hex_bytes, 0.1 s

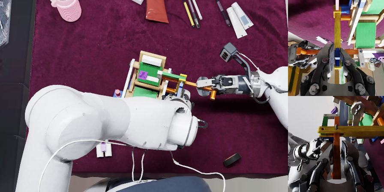R 164 1111 306, -100 1 -1, 1 100 -1, 15. L 101 1099 268, 13 86 50, -97 1 24, 10. Camera 1326, 0 97 24, 100 0 0

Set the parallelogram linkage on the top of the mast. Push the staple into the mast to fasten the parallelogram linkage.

800800800800800800FFF7EB7FF80B800800800FFF
